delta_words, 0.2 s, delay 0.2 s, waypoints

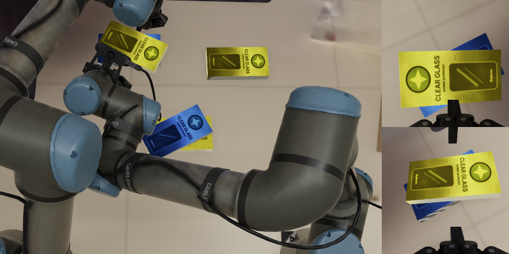R -136 1122 469, 11 84 53, 90 14 -42, 0. L -71 1112 606, -18 98 -6, -90 -14 42, 0. Camera 1236, 6 96 28, 100 -6 0

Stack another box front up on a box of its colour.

R right 4 down 14 away 21 tipright 2 close 1 L left 1 down 15 away 17 tipnear 1 ccw 1 tipright 3 close 1
